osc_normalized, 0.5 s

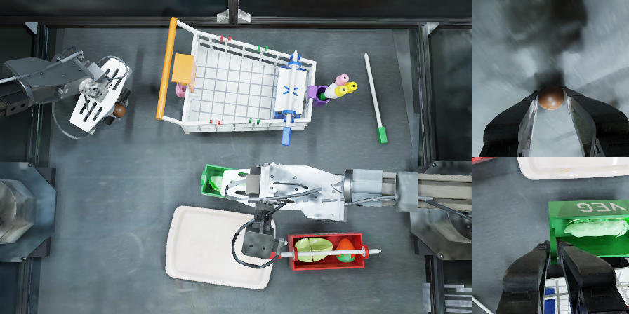R 41 -62 106, 0 -3 -100, 18 98 -3, 5. L 219 248 18, 1 -1 -100, 86 -51 1, 26. Camera 0 1 862, 14 -1 -99, 0 -100 1

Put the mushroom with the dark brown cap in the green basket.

[0.059, 0.158, -0.198, -0.007, 0.005, 0.049, 1.00, 0.004, -0.005, 0.238, -0.008, -0.008, 0.000, 0.33]
